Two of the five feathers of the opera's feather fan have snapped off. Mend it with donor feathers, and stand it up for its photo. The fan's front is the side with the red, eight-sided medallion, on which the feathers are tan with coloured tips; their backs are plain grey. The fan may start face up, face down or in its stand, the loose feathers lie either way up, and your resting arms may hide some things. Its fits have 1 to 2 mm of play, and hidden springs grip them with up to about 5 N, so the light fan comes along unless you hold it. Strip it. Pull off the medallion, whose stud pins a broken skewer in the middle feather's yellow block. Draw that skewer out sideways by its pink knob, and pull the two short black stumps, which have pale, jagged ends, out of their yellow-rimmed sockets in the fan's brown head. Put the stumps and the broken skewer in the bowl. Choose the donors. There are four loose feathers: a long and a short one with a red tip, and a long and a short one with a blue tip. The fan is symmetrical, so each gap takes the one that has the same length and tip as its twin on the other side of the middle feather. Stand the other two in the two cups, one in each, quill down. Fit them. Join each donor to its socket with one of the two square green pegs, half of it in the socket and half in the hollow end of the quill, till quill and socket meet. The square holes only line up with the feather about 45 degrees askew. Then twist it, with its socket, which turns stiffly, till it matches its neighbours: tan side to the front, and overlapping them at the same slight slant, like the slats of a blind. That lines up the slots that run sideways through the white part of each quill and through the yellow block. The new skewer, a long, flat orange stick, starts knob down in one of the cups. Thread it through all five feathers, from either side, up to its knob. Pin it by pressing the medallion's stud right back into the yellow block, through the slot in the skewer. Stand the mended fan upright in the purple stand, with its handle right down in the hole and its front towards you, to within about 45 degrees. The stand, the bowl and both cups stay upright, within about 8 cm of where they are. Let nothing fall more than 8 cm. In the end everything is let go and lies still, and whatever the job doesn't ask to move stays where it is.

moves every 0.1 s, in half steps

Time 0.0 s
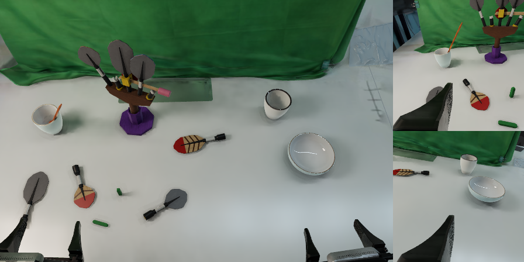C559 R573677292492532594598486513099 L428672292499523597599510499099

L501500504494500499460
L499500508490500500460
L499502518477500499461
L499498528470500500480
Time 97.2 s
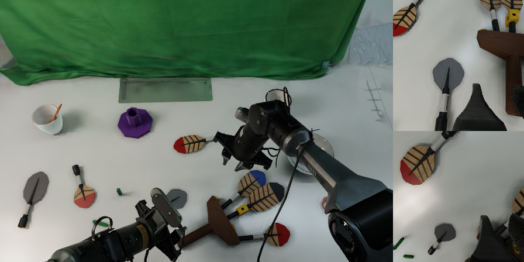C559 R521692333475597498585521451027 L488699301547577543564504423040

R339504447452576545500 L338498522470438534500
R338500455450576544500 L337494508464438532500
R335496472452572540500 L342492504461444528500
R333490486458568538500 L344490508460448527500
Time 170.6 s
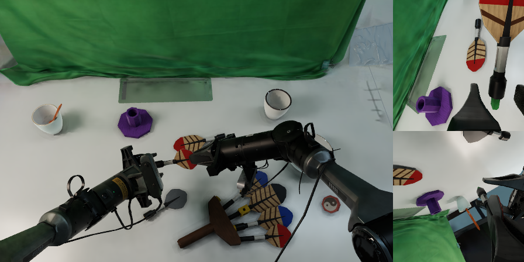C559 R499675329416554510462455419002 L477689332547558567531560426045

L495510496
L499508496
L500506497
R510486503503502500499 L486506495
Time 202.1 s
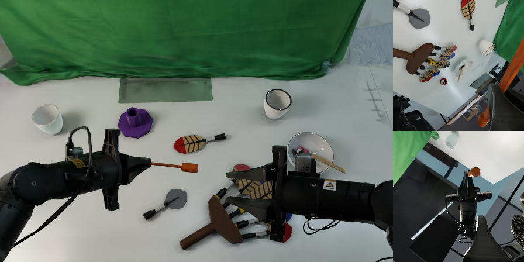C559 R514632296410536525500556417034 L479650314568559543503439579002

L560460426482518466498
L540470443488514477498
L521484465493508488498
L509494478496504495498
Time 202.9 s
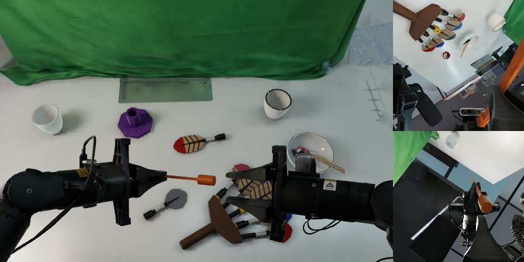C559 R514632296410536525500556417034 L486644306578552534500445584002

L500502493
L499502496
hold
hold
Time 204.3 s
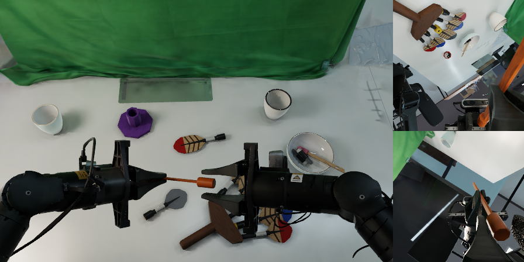C559 R504637299409536522500553415034 L486645305578552534500445584003

R498496501
R500496500
R501496502
R501496502
R500496500
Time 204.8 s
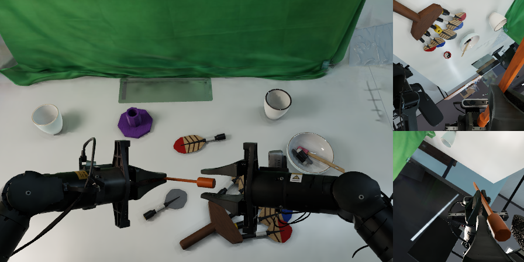C559 R504637299409536522500554416034 L486645305578552534500445584003

hold
R501496502
R501496502
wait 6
R499500498500498500466
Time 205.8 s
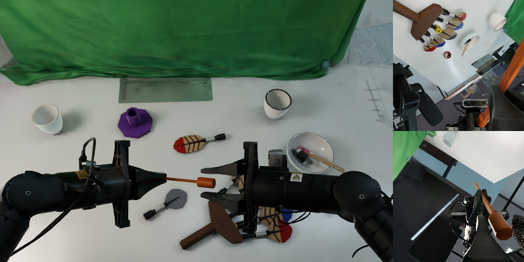C559 R504636299409535523500554416027 L486645305578552534500445584003

R499500498500498500466
R500500500500500500481
R500500500500500500485
R500500500500500500485
R500500500500500500485
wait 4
L500500500500500500540
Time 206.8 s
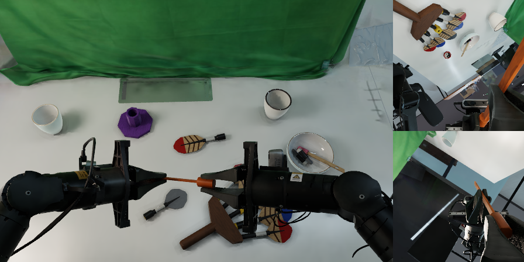C559 R504636299409535523500554416015 L486645305578552534500445584008

L500500500500500500540
L500500500500500500532
L500500500500500500512
hold
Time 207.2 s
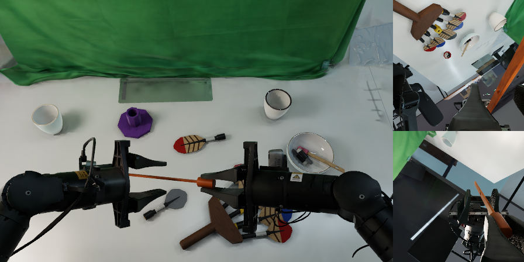C559 R504636299409535523500554416015 L486645305578552534500445584045

hold
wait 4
L486492495
L475484489
L455470479
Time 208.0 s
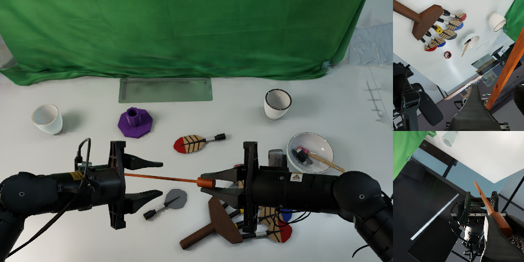C559 R504636299409535523500554416015 L484644305578552534500445584045

L442460471503502500500
L461492450530516518500
L485528429556530533500
L496572434576538546500
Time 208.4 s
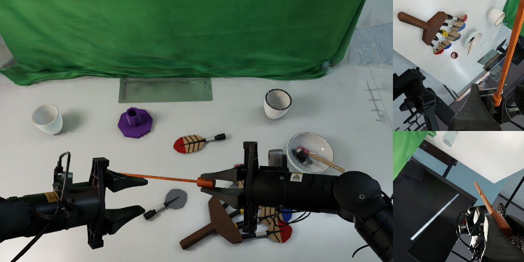C559 R504636299409535523500554416015 L478643294577553535515432572045

L495600449583540556500
L497618482585542562500
L502624506584542567500
L515612514586548563500
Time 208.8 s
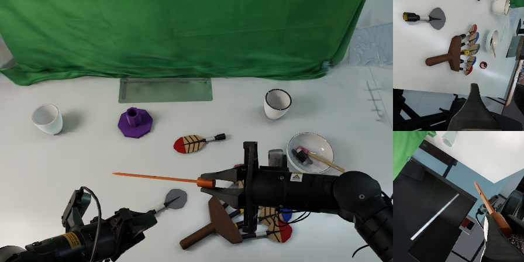C559 R504636299409535523500554416015 L478663287568561541554421528045

L525598511586554556500
L538584504587560551500
L544574500586562546500
L543572511586562546500
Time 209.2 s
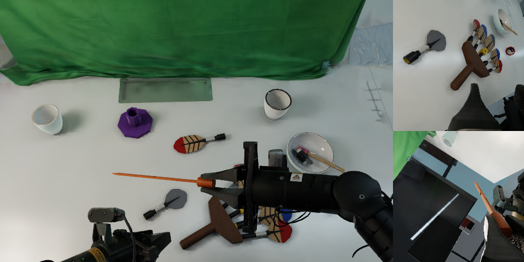C559 R504636299409535523500554416015 L483679287565560546575440472045

L538572522585560549500
L538578522583566548500
L542582514578572549500
L553576501560566535500
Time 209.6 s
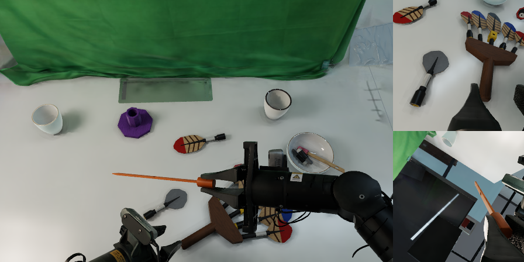C559 R504636299409535523500554416015 L489694290565560547567484428045

L556568496545556524500
L552544504527534510500
L547528513514518502500
L534508512506508498500
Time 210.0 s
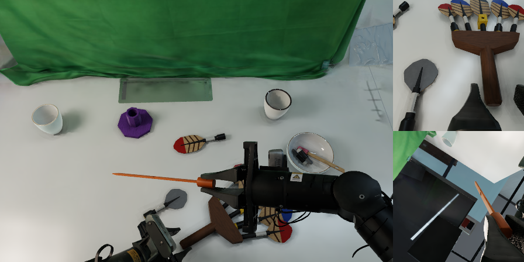C559 R504636299409535523500554416015 L495703291567560543554500416045

L526498508504504495500
L515496504
L513496501
L513496501
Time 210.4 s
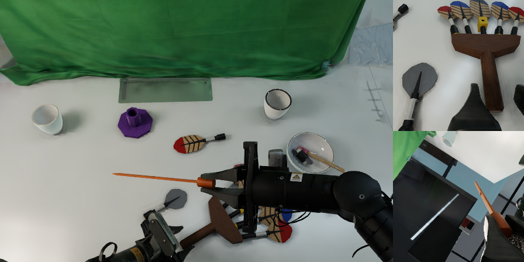C559 R504636299409535523500554416015 L496703291568559543553501415045

L512496499
L510496500
L507496500
L504498499
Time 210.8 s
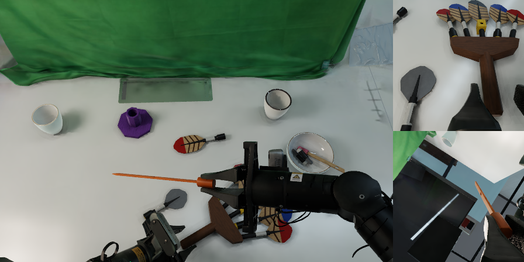C559 R504636299409535523500554416015 L497703291569558543553501415045

hold
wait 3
L509504506
L517508510
L533512518497502500500
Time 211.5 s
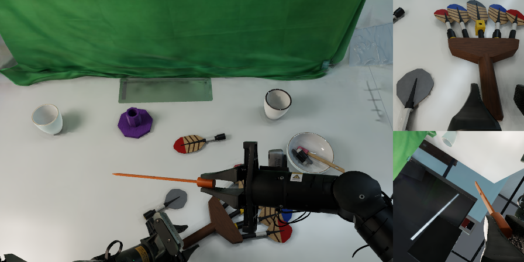C559 R504636299409535523500554416015 L499704292569558542552500415045

L545516524
L549522526
L546528526
L534524520
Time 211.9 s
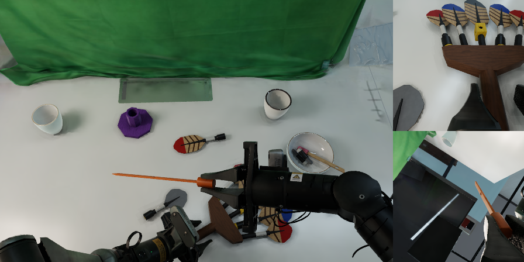C559 R504636299409535523500554416015 L508708296570559540550500413045

L522516516
L510508510
L502504506
L499500506
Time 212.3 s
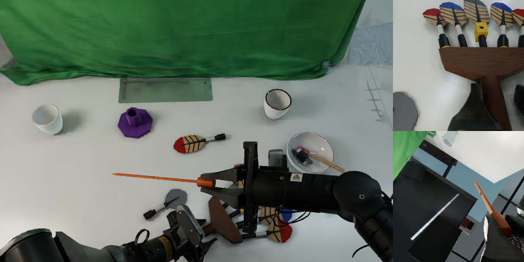C559 R504636299409535523500554416015 L510709297570559540550499413045

L496498505
L496498505
L496500505
L496500505
hold
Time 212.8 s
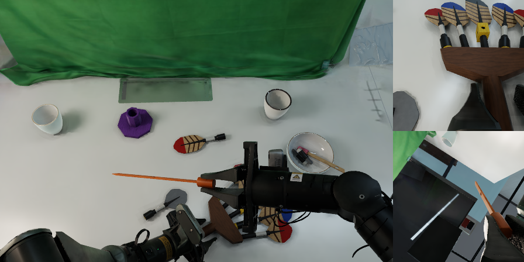C559 R504636299409535523500554416015 L510709297570559541551499414045

hold
hold
L498500501500500500460
L498500501500500500460
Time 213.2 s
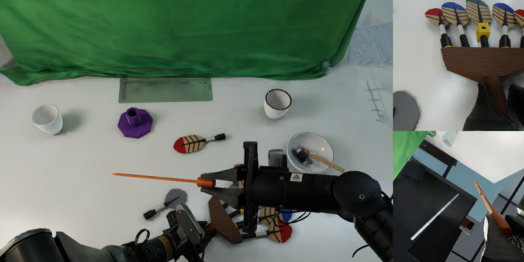C559 R504636299409535523500554416015 L510709298570559541551499414026

L498500501502500499471
L500500500500500500479
L500498500500500500479
L500500500500500500479
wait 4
R498496514503502500490 L499484498
R497490530508506501490 L499466498
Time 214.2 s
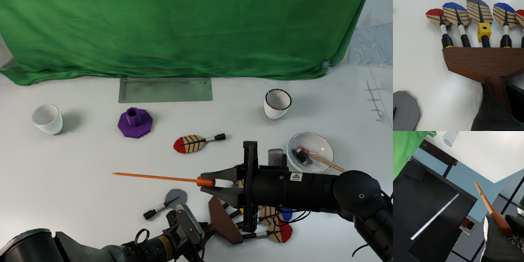C559 R504636300409535523500555416015 L509709298569560541551499414022

R497480560516514501490 L480444517502496499490
R498472586521520502490 L463424537505490496490
R502462618528528501490 L432416567510482493490
R506456640533532501490 L409418582514478492490
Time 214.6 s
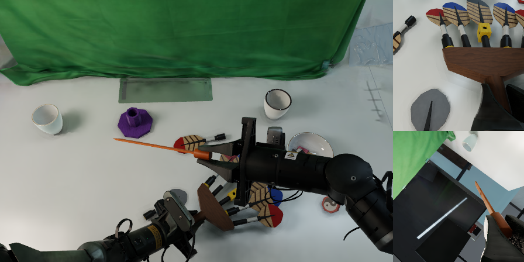C559 R503631314412531536492564424015 L501700305565559547558501418022

R508460653538532497490 L389428589512470493490
R512466658538532494490 L383434588511466492490
R501504633543500491490 L383442594504460485490
R488540608545470487490 L385448600499456478490
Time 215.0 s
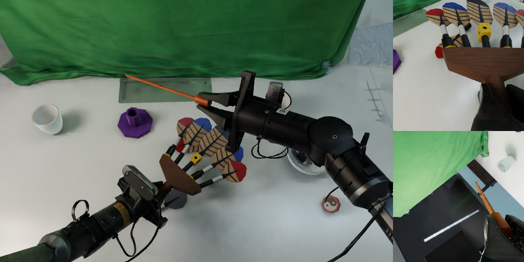C559 R503628339417524550487579440015 L480693320555556562574501433022

R512562563555448474490 L383454598495454474490
R539568526565438467490 L382450599498454470490
R582568500566444451490 L376450591496454464490
R605570488562454439490 L370454580493454460490
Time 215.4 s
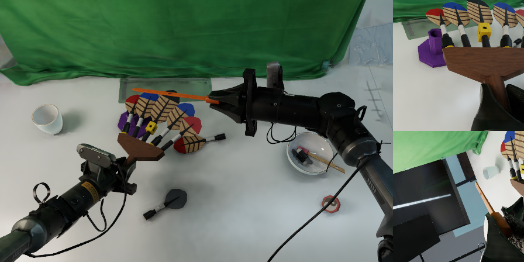C559 R511640345410529532519593469015 L457688335542553574590486459022

R584572486547466443490 L408470543482468456490
R553570491535474452490 L448482511475480452490
R512552499519484471490 L487490489476494458490
R482536503509490486490 L507492482481500467490
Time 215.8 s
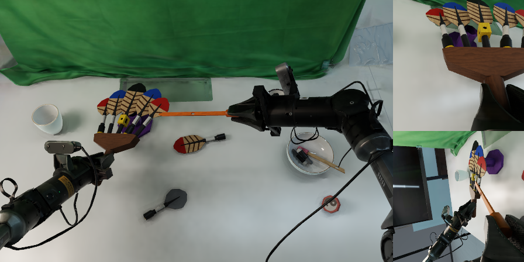C559 R519650344414545527543590489015 L447688337543554572589460476022

R482520503504496495490 L508488491490502480490
R488510504 L507484500499502488490
R497504502 L505482506504502495490
L503482508505502496490
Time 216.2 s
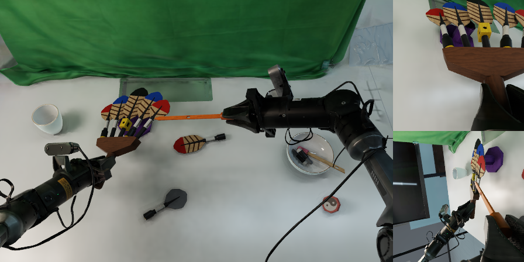C559 R517652344414545525544589489015 L448688335547554570586454478022

L503484508
L503482508
L503486508
L502490503
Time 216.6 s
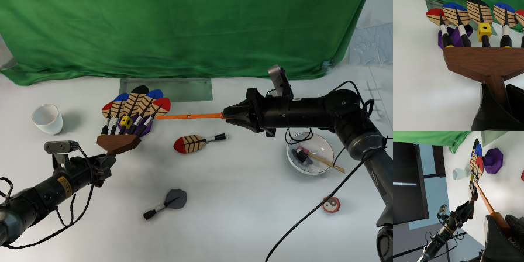C559 R517652345415545526545589491015 L448687336548553570586454476022

L501494502
hold
hold
L504492502
L510488503504500499490
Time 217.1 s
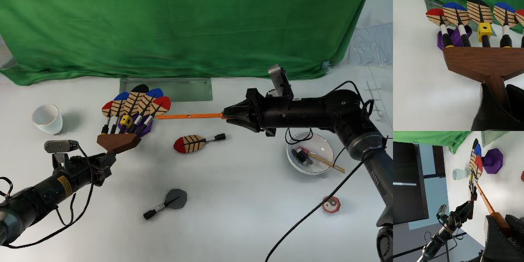C559 R517652345415546526545589491015 L448686336548552571585453476022

L514486505506500498490
L516484505507500500490
L512486503507500500490
L508490501
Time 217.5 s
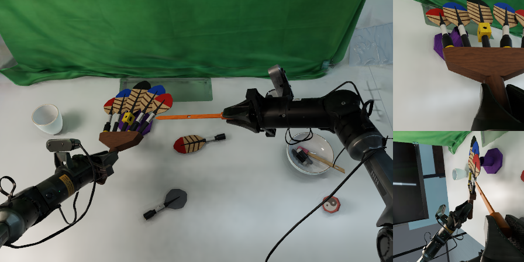C559 R517652345415546526545589490015 L450685337548550572585453475022

L503494500
L504496499
L505496496
L505496496
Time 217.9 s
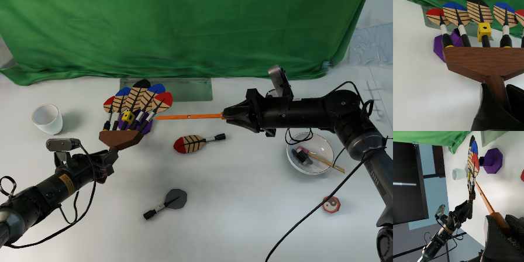C559 R517652345415546526545589490015 L450684338548549572585454475022

L503498498
hold
L500504497
L500504497
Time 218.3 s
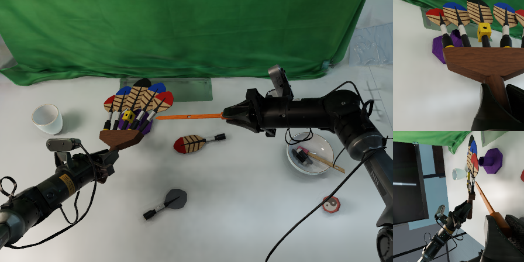C559 R517652345415546526545589490016 L450684337548549573585454475022

hold
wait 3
L500500500
L501498502
hold
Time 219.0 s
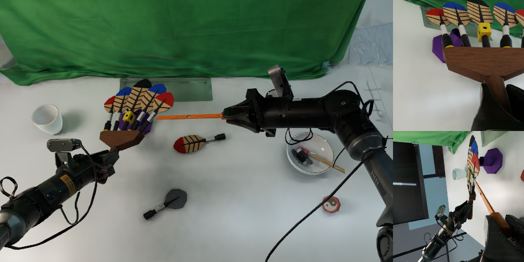C559 R517652345415546526545589490016 L451684337548549572585454475022

L501498502500502500490
hold
L501496502
L504496502
L506494501
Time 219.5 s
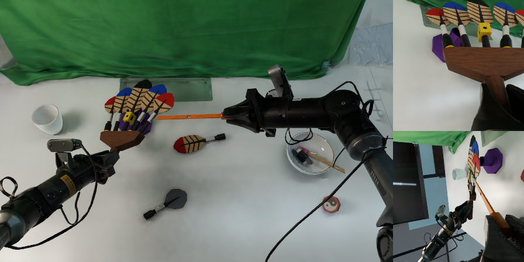C559 R517652345415546526545589490016 L451684337548550572585454475022

L507494502503502500490
L508494501
L506494501
L502494503
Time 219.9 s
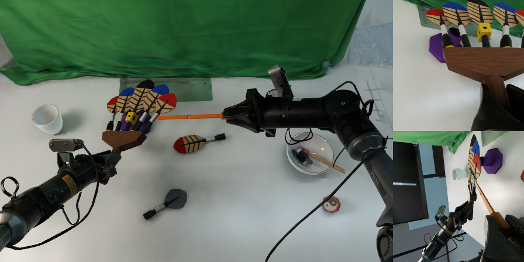C559 R517652345415546526545589490016 L452684337549549572585454474022

L500496503
L500498503
L500498503
hold
hold
